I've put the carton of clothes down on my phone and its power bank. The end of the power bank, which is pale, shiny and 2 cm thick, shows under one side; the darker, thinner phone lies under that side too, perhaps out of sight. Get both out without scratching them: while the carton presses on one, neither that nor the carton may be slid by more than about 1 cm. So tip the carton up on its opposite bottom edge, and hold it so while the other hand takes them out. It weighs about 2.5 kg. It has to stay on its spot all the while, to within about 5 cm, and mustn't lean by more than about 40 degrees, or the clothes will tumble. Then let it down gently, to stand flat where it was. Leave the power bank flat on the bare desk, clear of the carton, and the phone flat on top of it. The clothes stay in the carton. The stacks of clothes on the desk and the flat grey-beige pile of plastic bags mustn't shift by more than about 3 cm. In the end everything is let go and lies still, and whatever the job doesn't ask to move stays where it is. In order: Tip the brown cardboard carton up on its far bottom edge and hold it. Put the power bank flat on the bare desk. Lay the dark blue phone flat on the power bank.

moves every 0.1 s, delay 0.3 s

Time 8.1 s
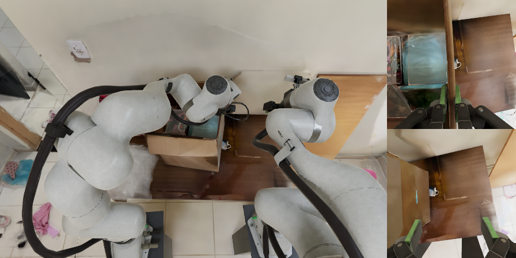C560 R584703383497592539597512477090e578627240 L529724400513594532598492483015e441617306

R494539511494517508500 L493494500
R494542512494517508500 L484489502499500496490
R493544513493518509500 L476483502499500494490
R493540512494517508500 L472481503500500493490
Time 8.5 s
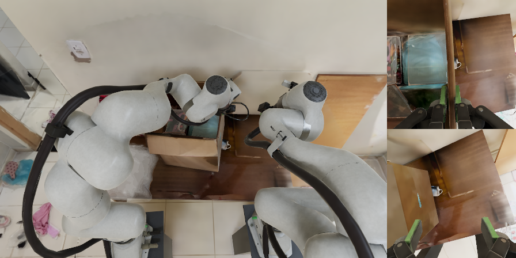C560 R581715385495594534591518462090e578620250 L529724400513594532598492483015e441617306

R493542512494517508500 L462476504502499494490
R491543513493518509500 L456473506503498494490
R491538513494516508500 L457474505503498495490
R489540515494517508500 L456475506503498495490
